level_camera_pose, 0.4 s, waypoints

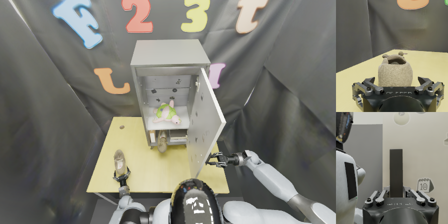R 226 768 320, -98 -17 -8, -8 0 100, 30. L -415 1221 438, -37 14 92, 93 -1 38, 101. Camera 1266, 0 74 67, 100 0 0
R556692330402483492492500600030 L396805360463514592593499538101

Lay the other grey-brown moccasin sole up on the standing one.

R557692331402483493493500600000 L394806364463514592593500537102
